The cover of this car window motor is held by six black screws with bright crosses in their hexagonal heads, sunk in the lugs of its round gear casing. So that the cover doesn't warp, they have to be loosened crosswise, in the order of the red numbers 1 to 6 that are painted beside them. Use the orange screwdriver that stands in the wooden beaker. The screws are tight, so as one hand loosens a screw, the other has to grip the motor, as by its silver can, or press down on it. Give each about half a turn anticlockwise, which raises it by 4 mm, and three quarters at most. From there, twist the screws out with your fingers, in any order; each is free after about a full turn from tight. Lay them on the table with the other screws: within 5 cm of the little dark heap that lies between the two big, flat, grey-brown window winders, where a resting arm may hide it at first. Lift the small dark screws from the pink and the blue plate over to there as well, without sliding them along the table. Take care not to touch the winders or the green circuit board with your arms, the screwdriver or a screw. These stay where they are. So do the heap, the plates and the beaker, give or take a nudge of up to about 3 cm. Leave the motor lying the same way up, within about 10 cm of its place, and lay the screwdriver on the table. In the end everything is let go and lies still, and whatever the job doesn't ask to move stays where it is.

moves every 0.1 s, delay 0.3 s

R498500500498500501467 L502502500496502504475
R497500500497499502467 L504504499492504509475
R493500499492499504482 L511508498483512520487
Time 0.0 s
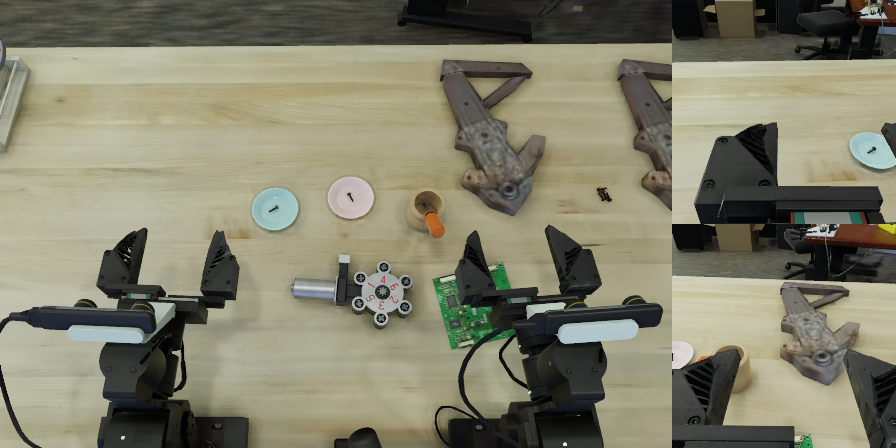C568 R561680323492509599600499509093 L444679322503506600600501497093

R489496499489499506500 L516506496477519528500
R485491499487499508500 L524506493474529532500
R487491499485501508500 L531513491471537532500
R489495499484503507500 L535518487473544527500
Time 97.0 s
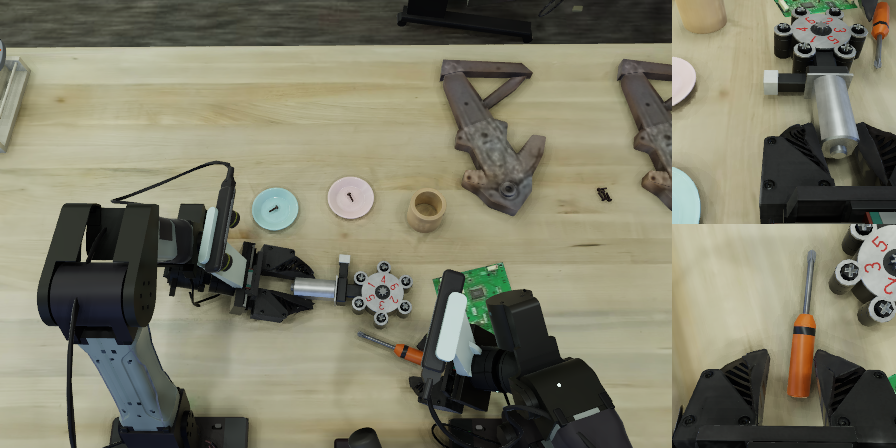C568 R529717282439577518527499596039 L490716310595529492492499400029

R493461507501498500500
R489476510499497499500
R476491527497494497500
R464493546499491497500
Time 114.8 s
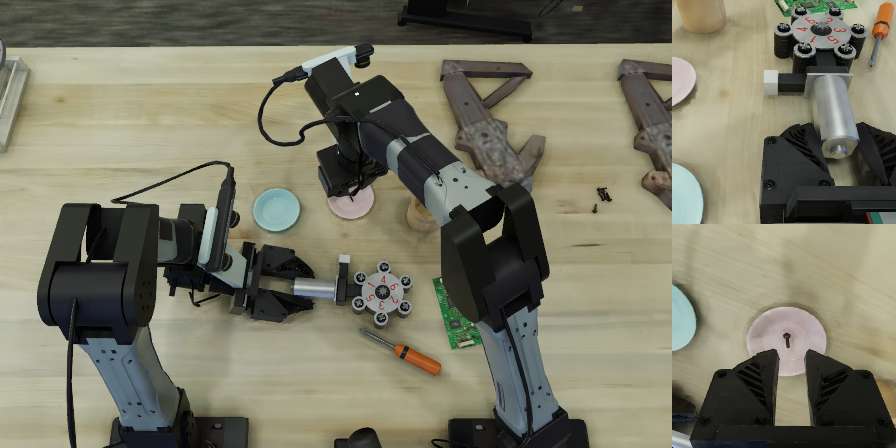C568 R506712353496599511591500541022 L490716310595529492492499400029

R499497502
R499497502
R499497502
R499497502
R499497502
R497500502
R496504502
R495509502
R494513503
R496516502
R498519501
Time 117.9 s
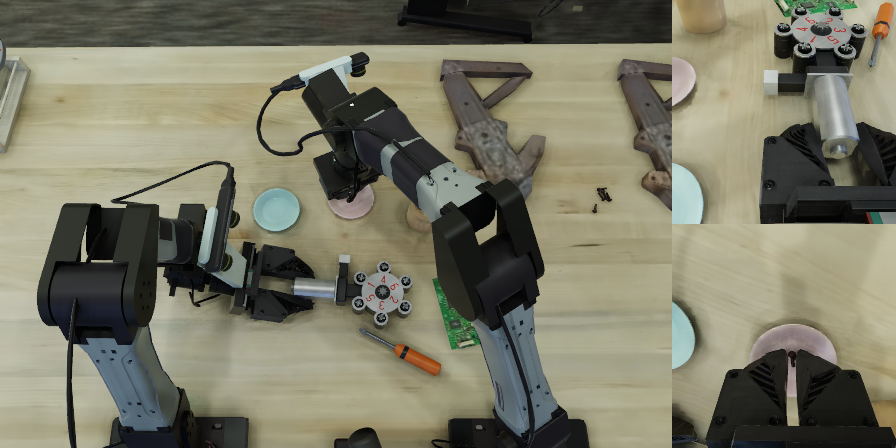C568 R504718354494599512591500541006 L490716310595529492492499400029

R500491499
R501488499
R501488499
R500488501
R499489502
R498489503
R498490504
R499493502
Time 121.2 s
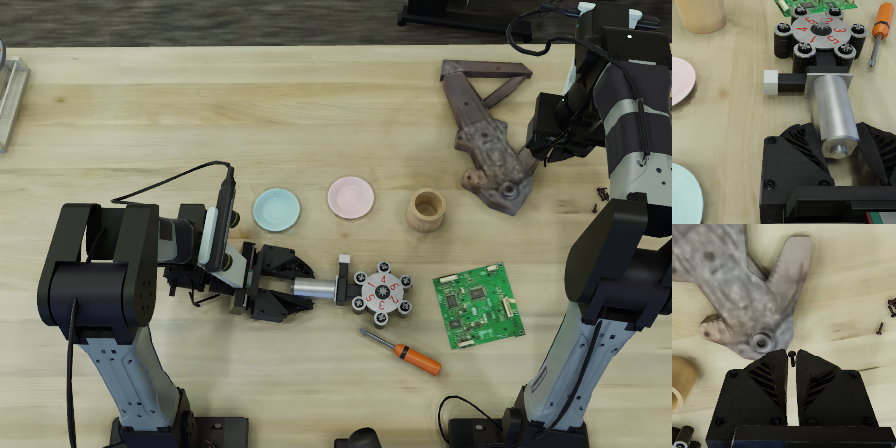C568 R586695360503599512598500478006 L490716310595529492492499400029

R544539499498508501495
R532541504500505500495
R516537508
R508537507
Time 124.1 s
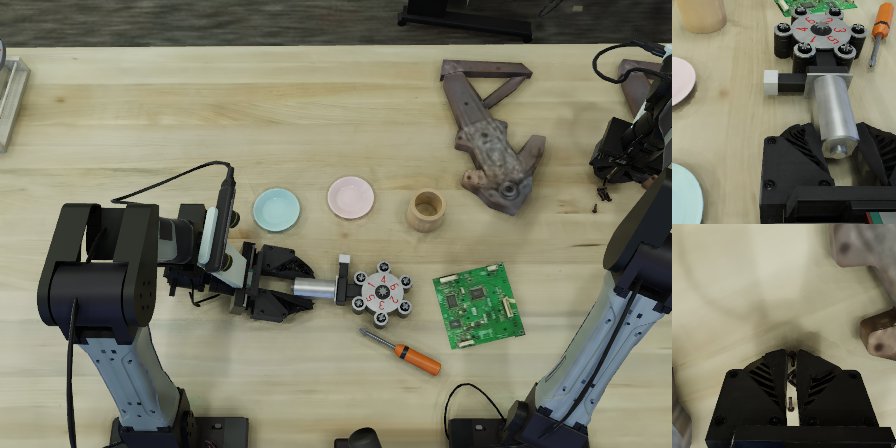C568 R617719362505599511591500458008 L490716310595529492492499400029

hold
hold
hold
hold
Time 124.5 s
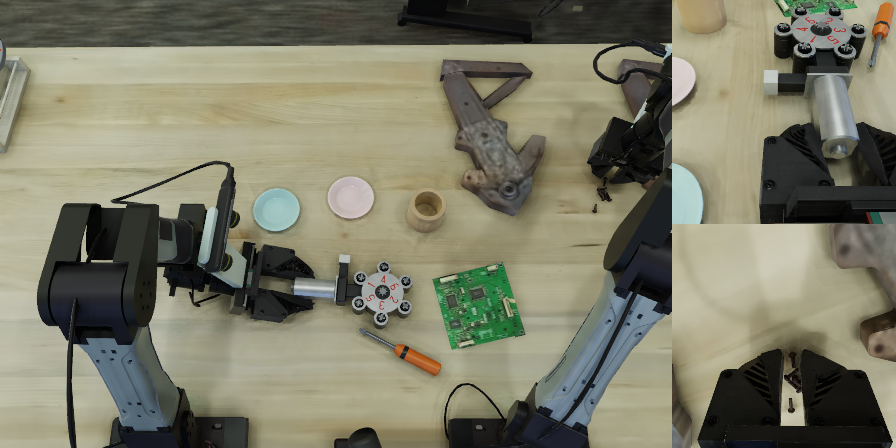C568 R617719362505599512591500458014 L490716310595529492492499400029

R500498499
R500486499
R500473499
R493458496498502501500
R487445495497503502500
R467453483494508504500
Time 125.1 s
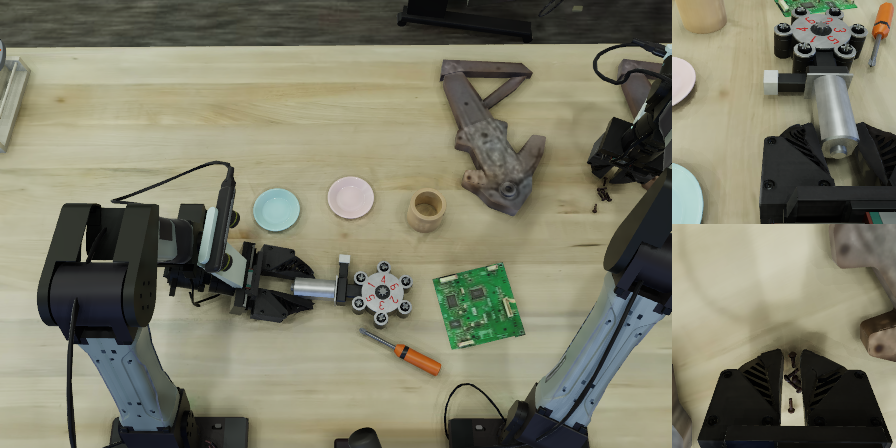C568 R616718362505599511591500458014 L490716310595529492492499400029

R446468469489512506500
R425483457488515507500
R417486452490517505500
R419485454496520502513
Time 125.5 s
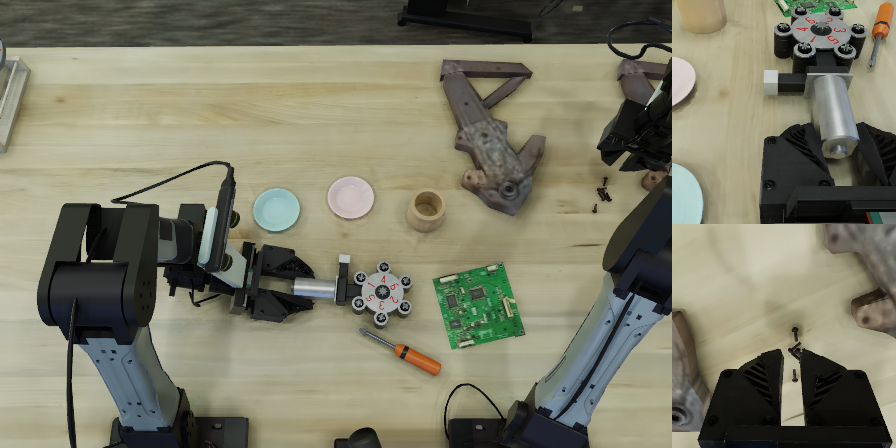C568 R613707361504599510589501455014 L490716310595529492492499400029

R425483461501523499513
R427485468505524498508
R428488473506525498500
R427491473505526498500
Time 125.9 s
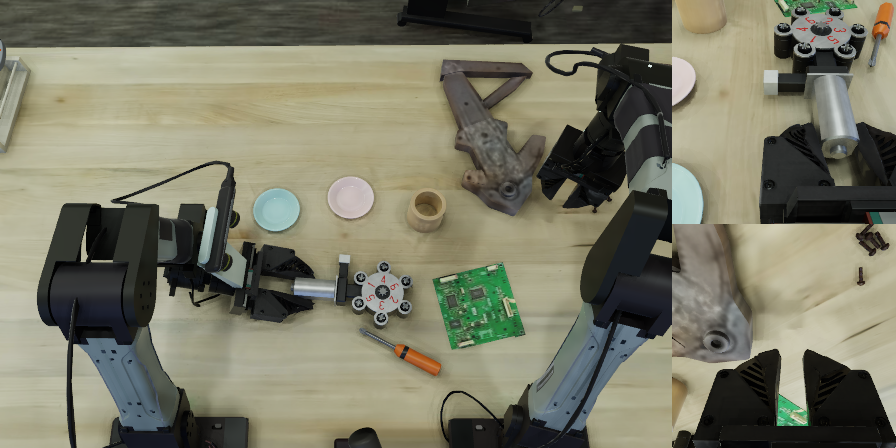C568 R586706343498600494584499446022 L490716310595529492492499400029

R427492472505526499500
R427492470505527499500
R427492468504528500500
R426491468504528500500
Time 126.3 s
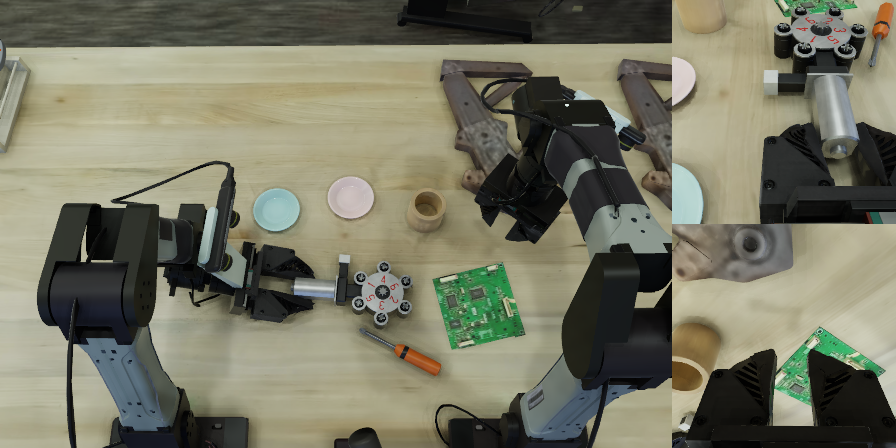C568 R561704330499600496574498433026 L490716310595529492492499400029

R426493467503529500500
R429493467502529500500
R433494468502528500500
R448495476502526500500
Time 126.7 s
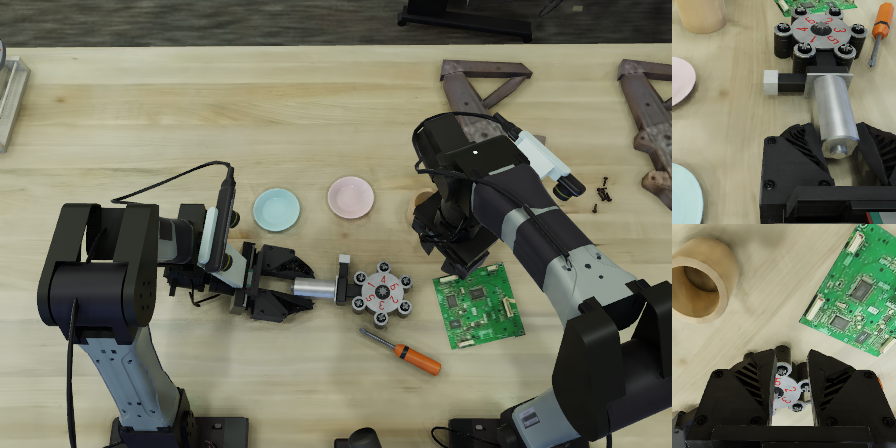C568 R535704317500600498563498422026 L490716310595529492492499400029

R458497484502523500500
R474502496502518500500
R485507502502514500500
R493506505502509500500
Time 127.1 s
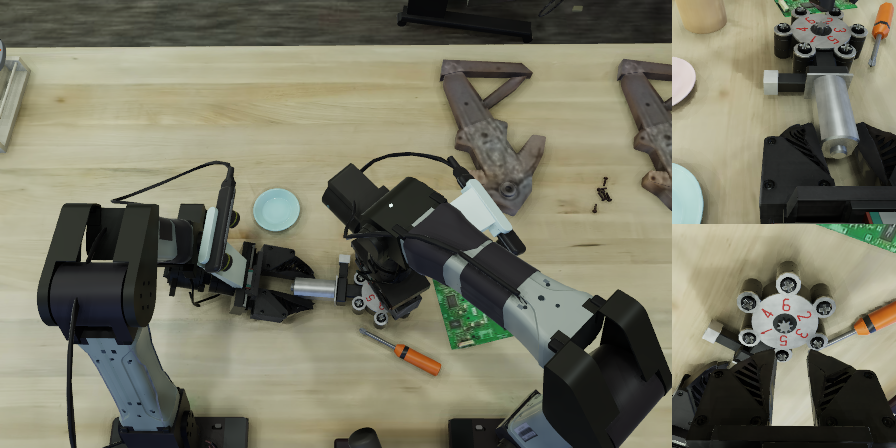C568 R514704305500600498549499413026 L490716310595529492492499400029

R496507503501506499500
R499507501500503498500
R499507501500502498500
R500506501500502498500
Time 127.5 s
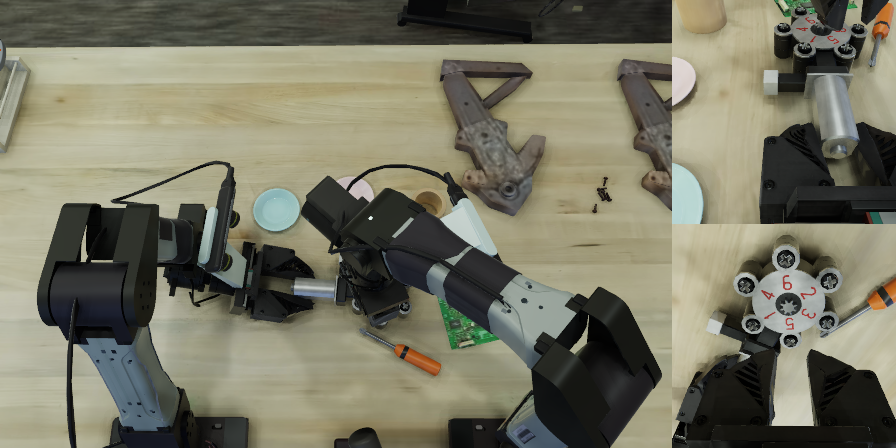C568 R509705304498600500538501407026 L490716310595529492492499400029

R500506500
R500504500
R501503500
R501502500
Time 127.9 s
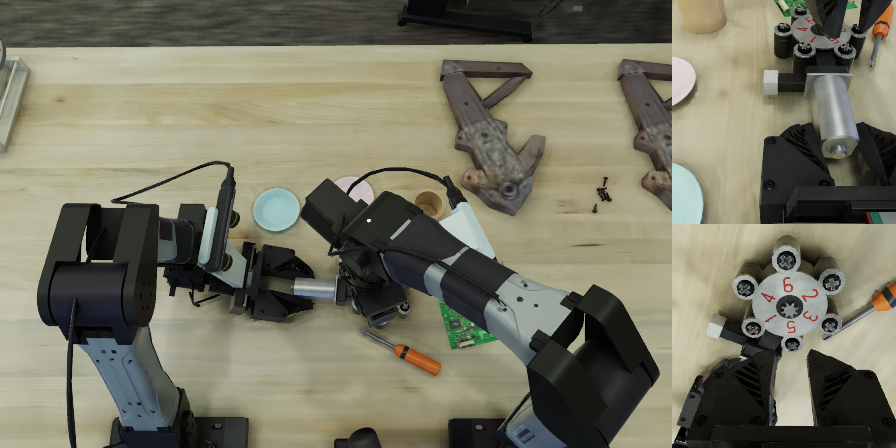C568 R509707304498600500537501407026 L490716310595529492492499400029

R501502500499501497500
R501502500499501497500
R501501500499501497500
hold
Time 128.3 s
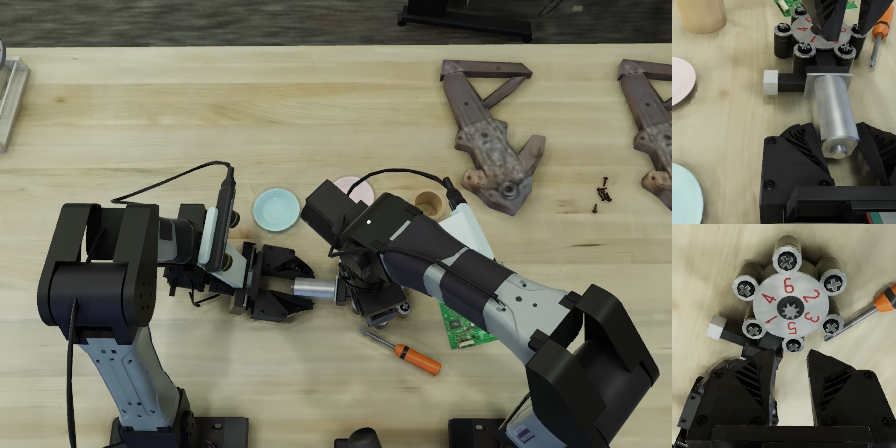C568 R509708304497600500537501407026 L490716310595529492492499400029

R501496501
R501496502
R501497501
R502499501
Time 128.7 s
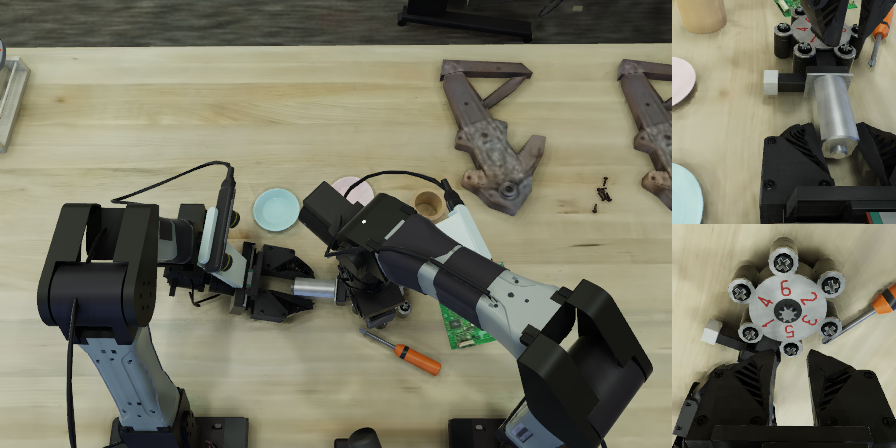C568 R509709304499600499536499407026 L490716310595529492492499400029

R502500500
hold
hold
hold
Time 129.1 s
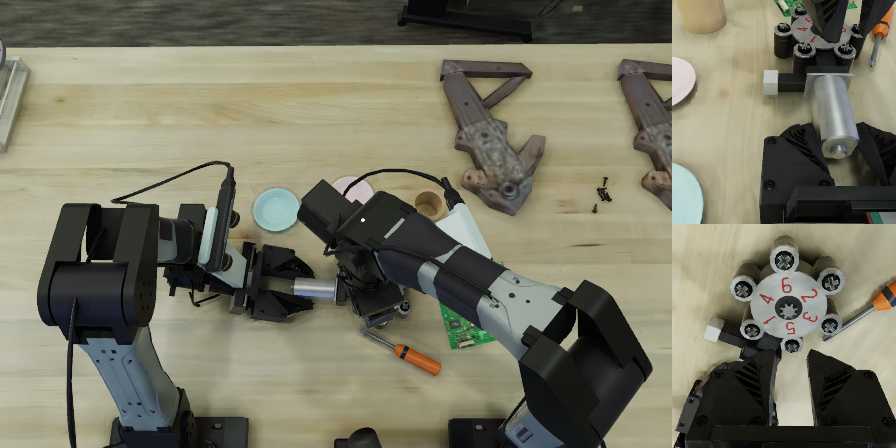C568 R509708304500600499536499407026 L490716310595529492492499400029

hold
R500503500
R500505500
R499507500
R499509500
R499509500
R500507499
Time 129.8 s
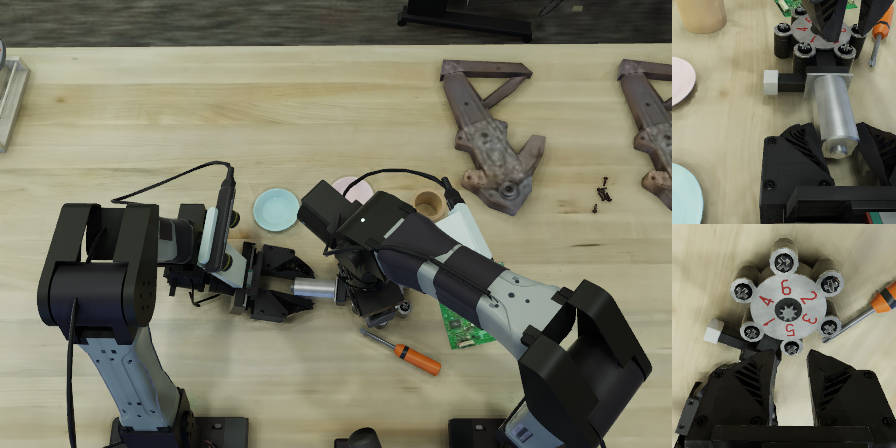C568 R509708304500600499536499407026 L490716310595529492492499400029

R501506499501500501492
R501505499501500501492
R501505499500500501495
R499502500
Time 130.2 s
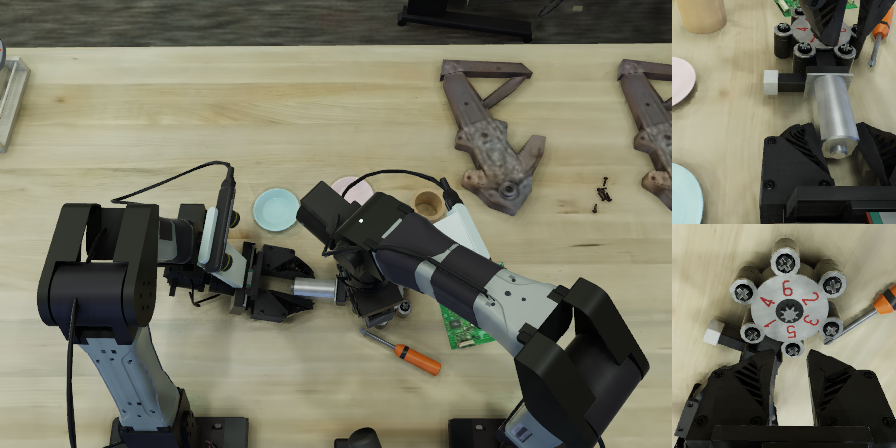C568 R509709304500600499536499407025 L490716310595529492492499400029

hold
hold
R500501500
R500501500
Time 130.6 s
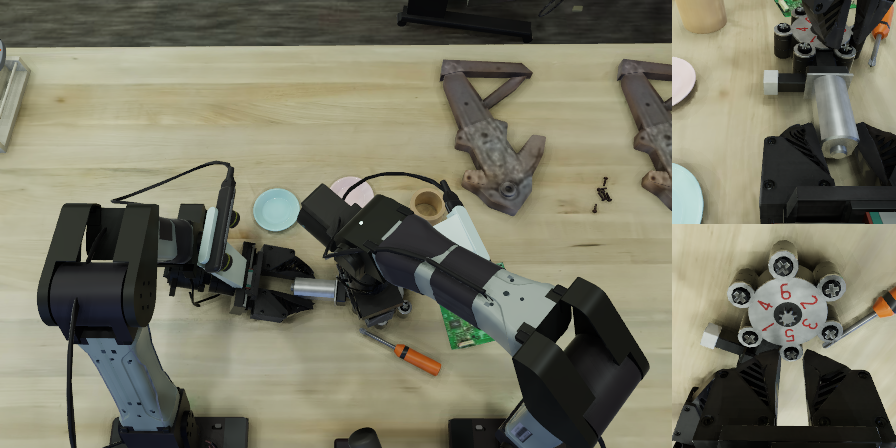C568 R509710304500600499536499407019 L490716310595529492492499400029

hold
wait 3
R499501500500500500481
R499501500500500500481
R499501501500500500490
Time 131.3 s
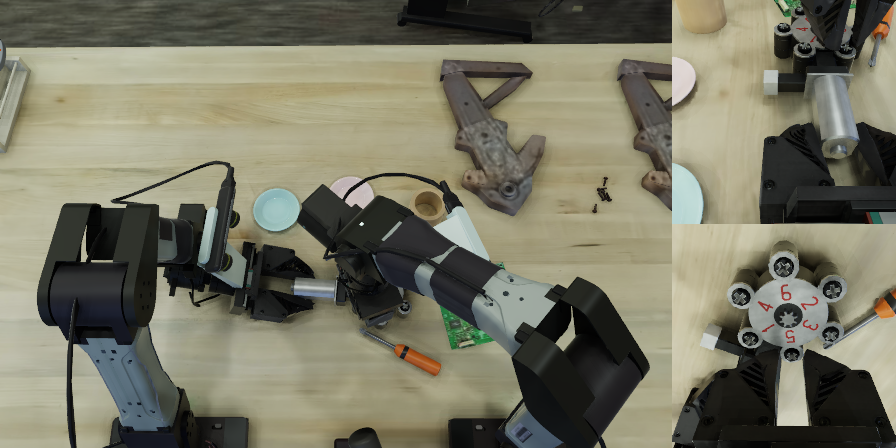C568 R509711304500600500536500407019 L490716310595529492492499400029

R499501501500500500490
R499501501500494500490
R499501501500487500490
R499501501500469500490
R498500502500453500490
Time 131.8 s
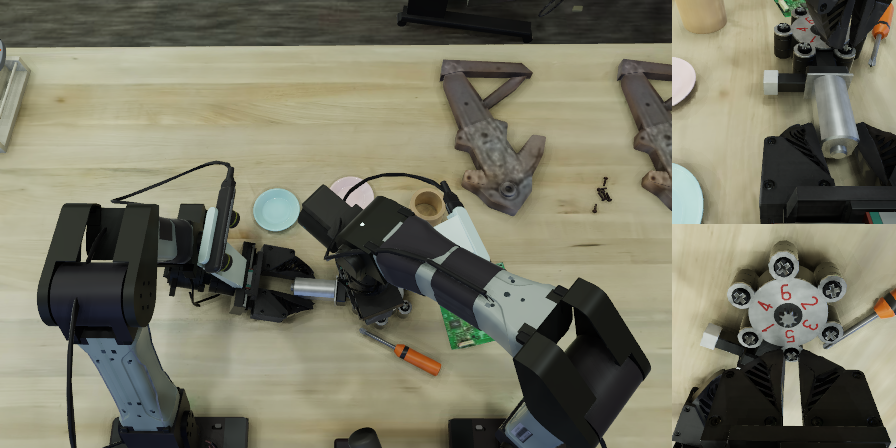C568 R509711304500600500536500407011 L490716310595529492492500400029

R498500501500437500490
R498500501500427499490
R498500501499421499490
R498500501499418498490
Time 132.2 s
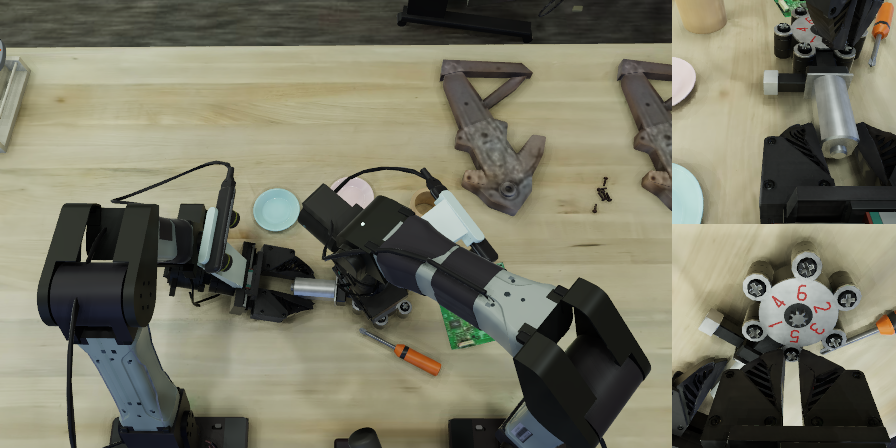C568 R509710304499600500560501420011 L490716310595529492492500400029

R498500500499416498490
R498500500499415498490
R499500499500414497490
R499500499500415497490
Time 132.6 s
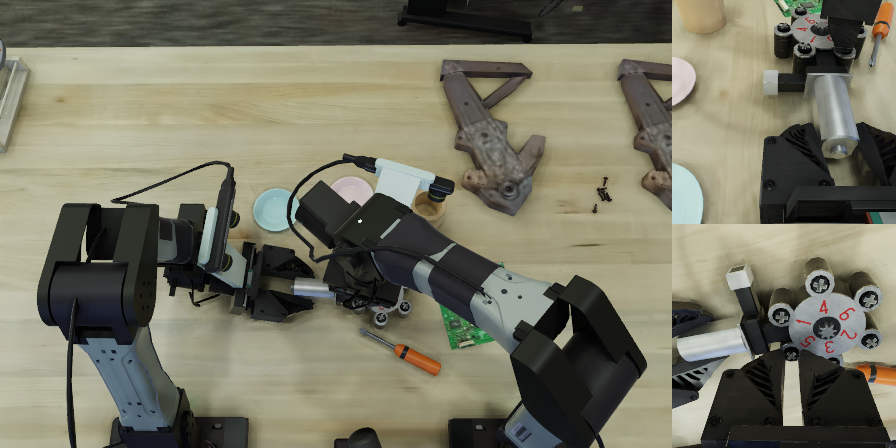C568 R508710305498600501598502480011 L490716310595529492492500400029

R500500499500415497490
R500500498499414497490
R501500498499414497490
R501500499500414497490
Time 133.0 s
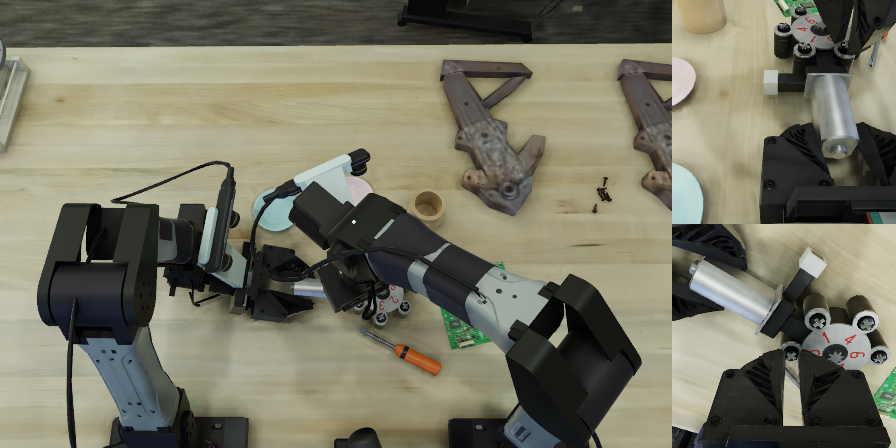C568 R507710305498600501583501556011 L490716310595529492492500400029

R502500499500415497490
R502500499500415497490
R503500499500415497490
R504500499500414497490
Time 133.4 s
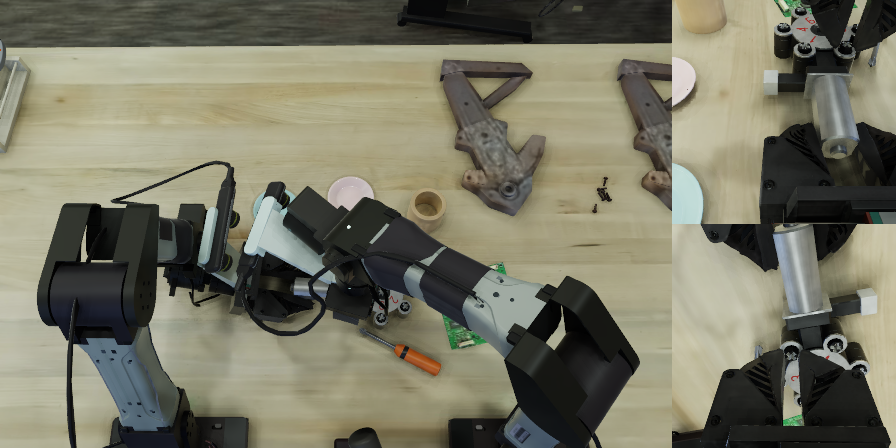C568 R507710304498600500517500598011 L490716310595529492492500400029

R505499499501419498490
R505499500501424498490
R504499500501438498490
R502499501501450499490
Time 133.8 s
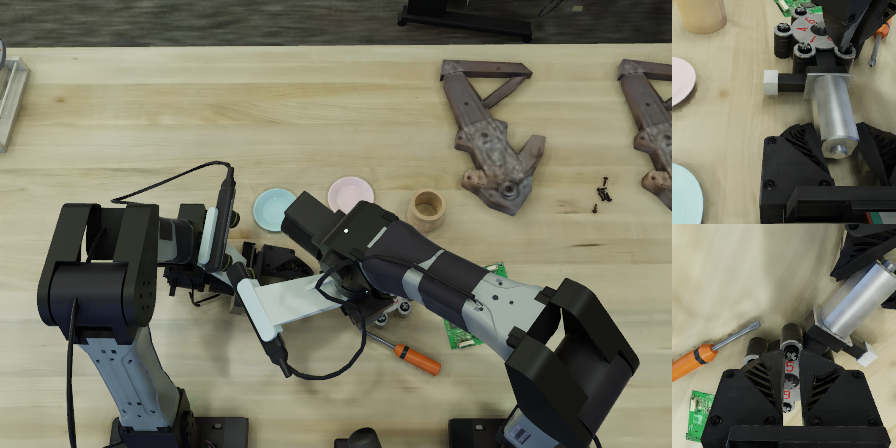C568 R507709303499600499442501581011 L490716310595529492492500400029

R502487502501467499490
R502476502501479499490
R501463502501488500490
R501453502501494500490
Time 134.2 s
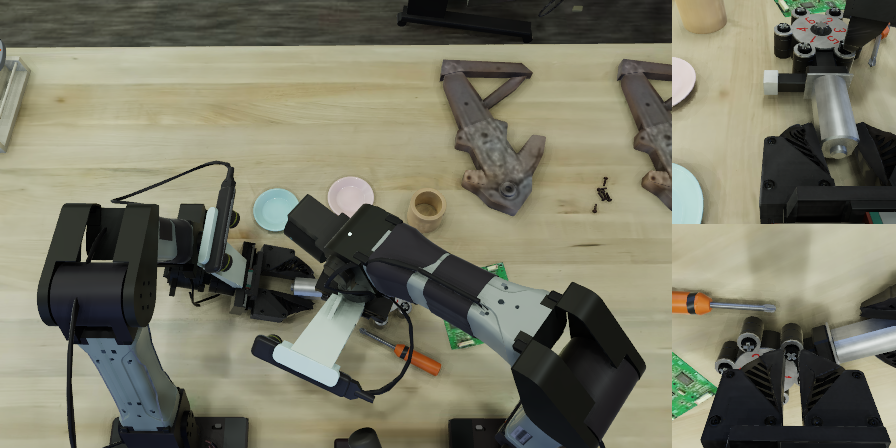C568 R508709302500600499407500536011 L490716310595529492492500400029

R507460504503502500490
R516471503503509499490
R541483507505528496490
R559489514508545496490
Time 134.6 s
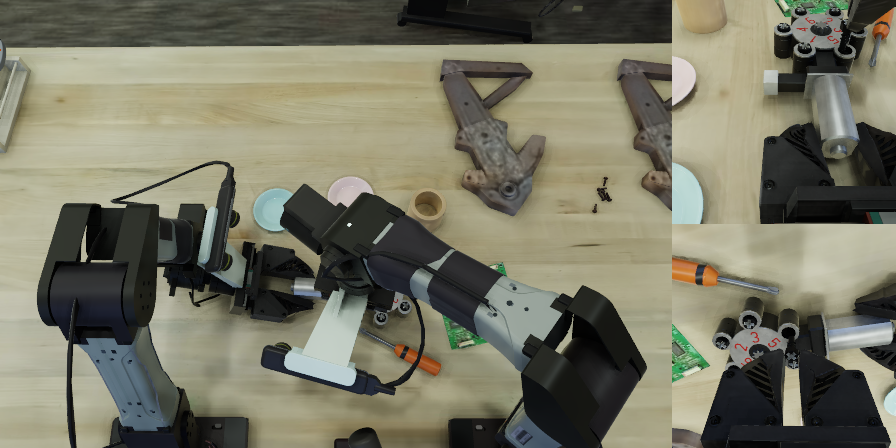C568 R507702304500600501403500524011 L490716310595529493492499400029

R575493521512561497490
R580493526516569499490
R579493532521574503490
R578493535524575506490
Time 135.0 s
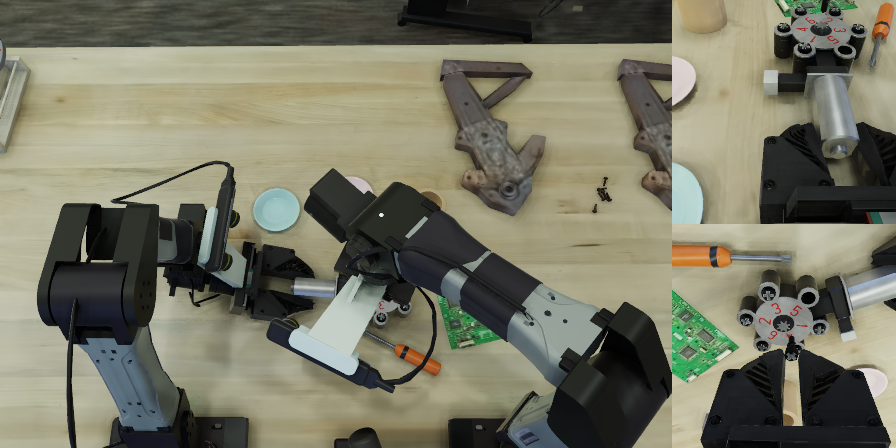C568 R518698308503600507413499550011 L490716310595529493492499400029

R578493536526575510490
R577492538529574512490
R575492540531572516490
R574491543533571518490
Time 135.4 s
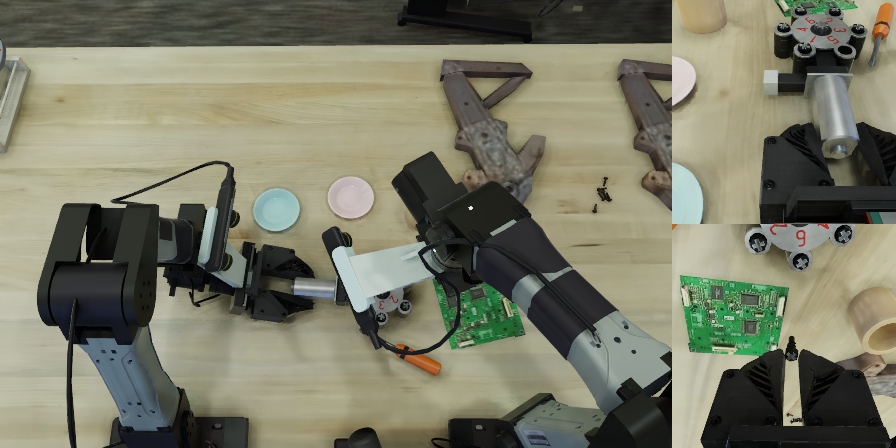C568 R545698316512598518470486594011 L490716310595529493492499400029

R574490545536569521490
R574488547539567523490
R573489549541565526490
R572489552544562528490
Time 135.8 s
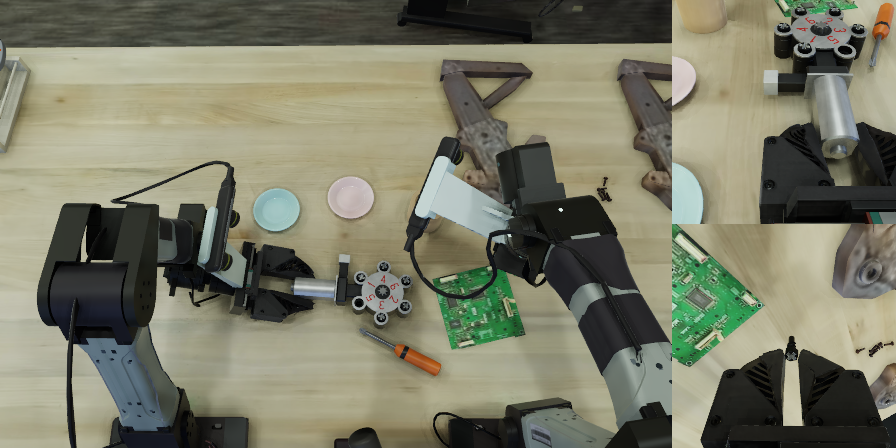C568 R572699325520593530545464582011 L490716310595529493492499400029

R563501552545558530490
R556514549544554531490
R539519542540544528490
R529514540537535523490
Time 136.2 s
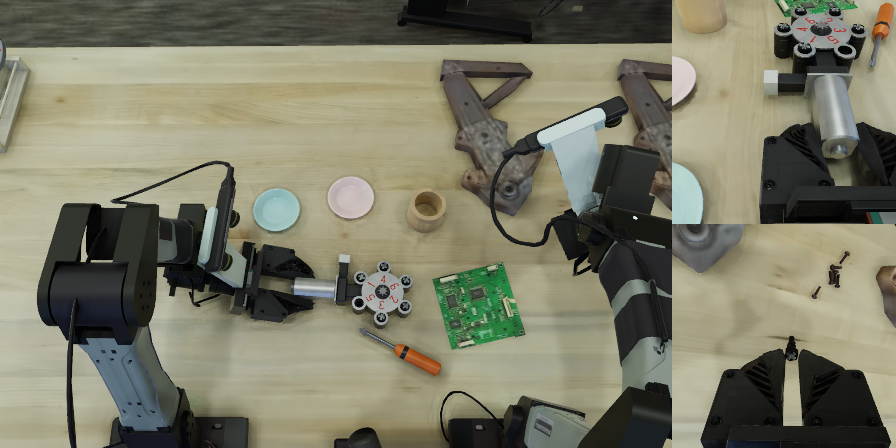C568 R599700334529585543591461517011 L490716310595529493492499400029

R517502537530523514490
R511495533524514508490
R505495524516507504490
R503495517511503503490
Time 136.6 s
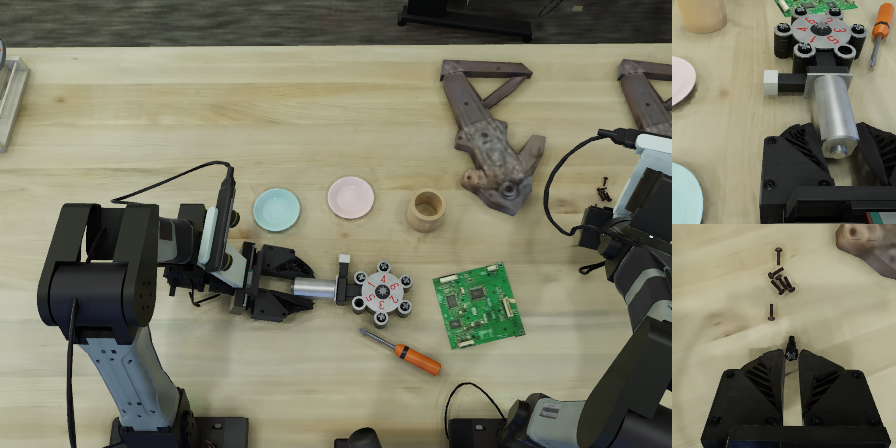C568 R611712339531580552593488464011 L490716310595529493492499400029

R502495513508501502490
R502495512506501501490
R502495510505500501490
R502495510505500501490
